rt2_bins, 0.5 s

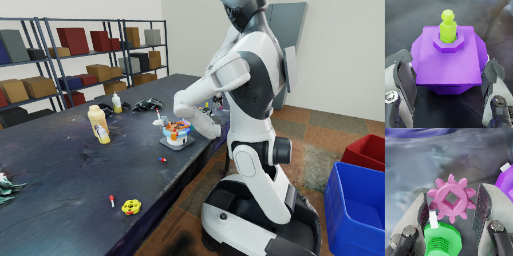R 276 -309 127, -36 5 -93, 13 99 0, 46. L 299 -155 44, 54 -80 -25, -83 -56 0, 65. Camera -279 985 684, 46 -75 -47, -85 -53 0

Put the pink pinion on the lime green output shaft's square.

0 142 171 136 133 134 60 255 128 128 128 128 128 128 204
